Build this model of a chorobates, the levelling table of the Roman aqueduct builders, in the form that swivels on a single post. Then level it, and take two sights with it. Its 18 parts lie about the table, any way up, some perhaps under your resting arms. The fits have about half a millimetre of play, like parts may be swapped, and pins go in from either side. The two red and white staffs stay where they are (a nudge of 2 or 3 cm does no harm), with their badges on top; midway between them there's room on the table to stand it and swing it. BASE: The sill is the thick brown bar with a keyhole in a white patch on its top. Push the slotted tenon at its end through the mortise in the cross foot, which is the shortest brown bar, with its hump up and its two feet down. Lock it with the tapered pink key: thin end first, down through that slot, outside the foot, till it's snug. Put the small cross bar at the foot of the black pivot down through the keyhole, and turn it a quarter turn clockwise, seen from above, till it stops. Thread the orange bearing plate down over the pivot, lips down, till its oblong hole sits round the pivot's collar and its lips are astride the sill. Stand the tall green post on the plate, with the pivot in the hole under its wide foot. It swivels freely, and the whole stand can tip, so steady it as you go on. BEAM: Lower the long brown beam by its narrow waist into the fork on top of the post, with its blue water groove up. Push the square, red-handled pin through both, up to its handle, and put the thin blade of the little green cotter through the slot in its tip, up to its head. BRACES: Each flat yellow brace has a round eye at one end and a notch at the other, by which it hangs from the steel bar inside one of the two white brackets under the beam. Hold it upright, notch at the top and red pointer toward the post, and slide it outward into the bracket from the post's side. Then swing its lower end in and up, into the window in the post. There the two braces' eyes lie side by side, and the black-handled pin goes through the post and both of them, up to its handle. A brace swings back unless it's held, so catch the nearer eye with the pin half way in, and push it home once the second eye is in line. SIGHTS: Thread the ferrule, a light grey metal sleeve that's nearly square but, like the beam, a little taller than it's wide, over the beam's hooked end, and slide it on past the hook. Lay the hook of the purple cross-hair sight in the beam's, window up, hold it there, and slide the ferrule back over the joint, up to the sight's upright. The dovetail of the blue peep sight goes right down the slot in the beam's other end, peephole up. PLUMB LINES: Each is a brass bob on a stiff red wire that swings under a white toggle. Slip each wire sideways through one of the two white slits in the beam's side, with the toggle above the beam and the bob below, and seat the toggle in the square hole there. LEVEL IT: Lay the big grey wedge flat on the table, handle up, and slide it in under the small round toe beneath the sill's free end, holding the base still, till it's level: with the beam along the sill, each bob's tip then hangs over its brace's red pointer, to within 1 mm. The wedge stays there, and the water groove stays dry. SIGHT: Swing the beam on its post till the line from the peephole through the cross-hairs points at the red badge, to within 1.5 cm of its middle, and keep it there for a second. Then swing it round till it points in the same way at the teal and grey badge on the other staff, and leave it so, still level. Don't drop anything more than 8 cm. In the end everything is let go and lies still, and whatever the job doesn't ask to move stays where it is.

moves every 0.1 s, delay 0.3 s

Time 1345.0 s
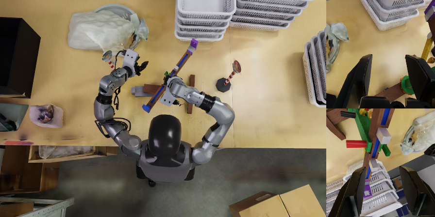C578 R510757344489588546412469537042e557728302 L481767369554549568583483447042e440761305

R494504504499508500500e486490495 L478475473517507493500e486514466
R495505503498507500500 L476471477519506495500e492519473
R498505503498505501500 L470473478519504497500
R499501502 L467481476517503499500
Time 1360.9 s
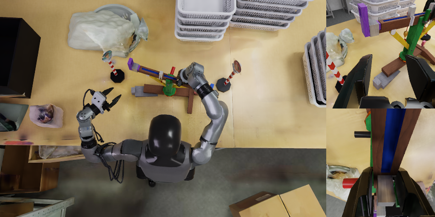C578 R519779349466594508471497404025e553730305 L454768333568524570572499431042e429781266

hold
hold
hold
hold
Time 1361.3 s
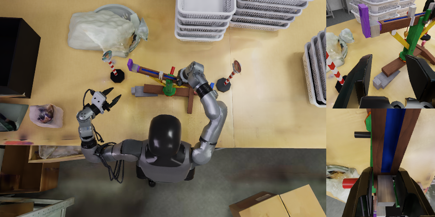C578 R519779349466594507473497404025e551729305 L454768333568524570572499431042e429781266

R499500500500499500519
R499501500500499500519
R501500503502500500512
R502500504
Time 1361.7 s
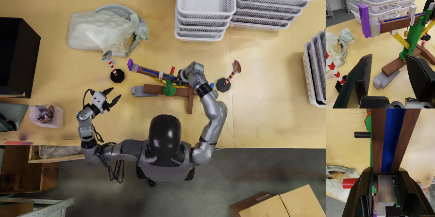C578 R519779348466594506473496404028e551729305 L454768333568524570572499431042e429781266

R502500504
R503499505
R503499505
R503499505
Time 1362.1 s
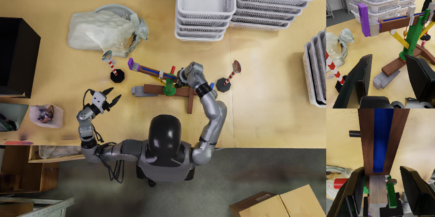C578 R518780348466594504475495403043e551729305 L454768333568524570572499431042e429781266

R503499505
R503499505
R503499504
R503499505
R503499504
R503499505
R503499505
R504492507503504500516
R505485509505506500516
R505472509506506501509
R504463508506504502500
R503459506508504506500e498482486
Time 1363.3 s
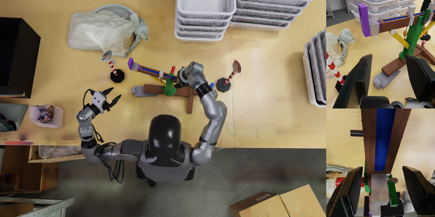C578 R518779348466594505473496404054e551729305 L454768333568524570572499431042e429781266

R503460504511504509500e505481482
R495465496509508509500
R491473490506512507500
R487479483502517506500
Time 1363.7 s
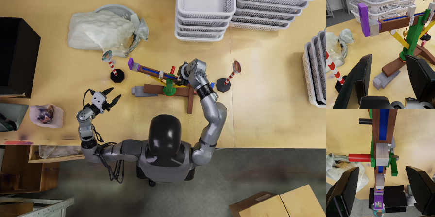C578 R518766349462591513470501405059e550724301 L454768333568524570572499431042e429781266

R486483478501520508500
R487492478499519507500
R491499481498517506500
R493505485497515505500e511502498
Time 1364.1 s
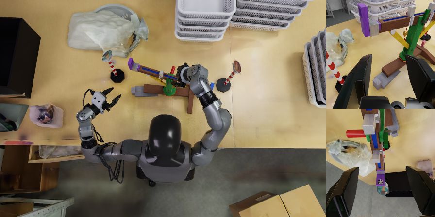C578 R514755345456586526457505410059e552717294 L454768333568524570572499431042e429781266

R495506487497514505500e512504500
R495508487496513504500
R496509488496513503500
R497512489495514503500
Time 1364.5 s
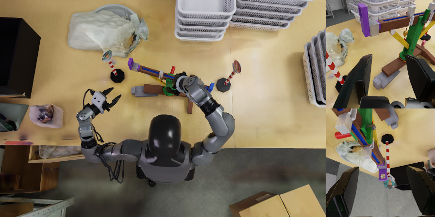C578 R510755338456584533440500420059e554715289 L454768333568524570572499431042e429781266

R499515491495516503500
R499520492493520502500e508504502
R500523493492523502500e507506504
R500525494490527500500
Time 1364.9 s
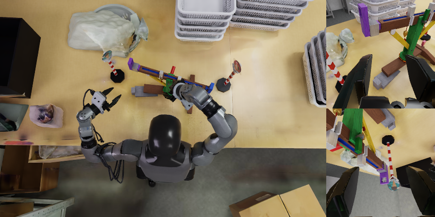C578 R508758333459584535429494430059e557715288 L454768333568524570572499431042e429781266

R500525496490530498500
R503524501489532495500
R503520504490532495500e486503513
R502511506493528496500e490506514
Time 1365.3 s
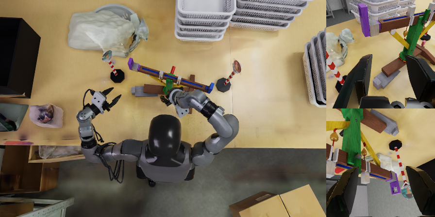C578 R507766330468587537414489451059e557716289 L454768333568524570572499431042e429781266

R499505505495522497500
R497499503497516498500
R498499504497514499500
R499498503498511500500
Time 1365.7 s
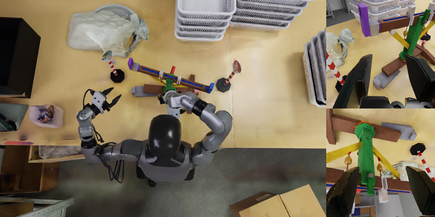C578 R507773330486593535402492483059e551716292 L454768333568524570572499431042e429781266

R499498502499509500500e501505507
R501498502499507500500e504506508
R499497502499505501500
R501496502
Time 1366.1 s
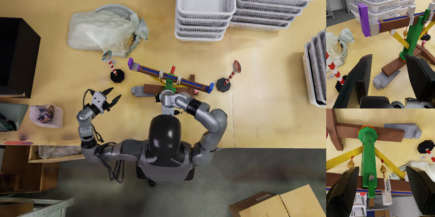C578 R505773331493594534400493498059e548716293 L454768333568524570572499431042e429781266

R501498502
R502499502
R502499502
R502499501
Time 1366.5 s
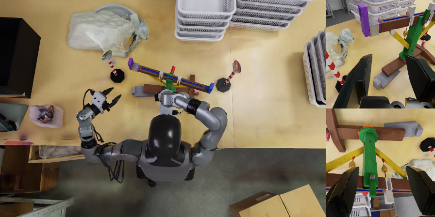C578 R505773331494594533400493502059e548717294 L454768333568524570572499431042e429781266

R502499501
R502500502
R502499502
R502499502
R502499502
R502500501
R502500501
R502499501
R502500501
R502500501
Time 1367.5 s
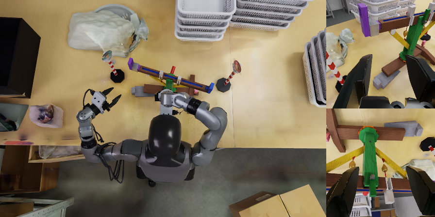C578 R505773331494594533400493503059e548717295 L454768333568524570572499431042e429781266

R502500501
R502499501
R502499501
R501499501
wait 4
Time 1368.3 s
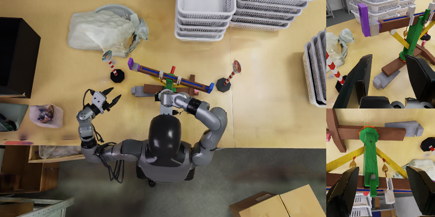C578 R505773331494594533400493503059e548717295 L454768333568524570572499431042e429781266

done
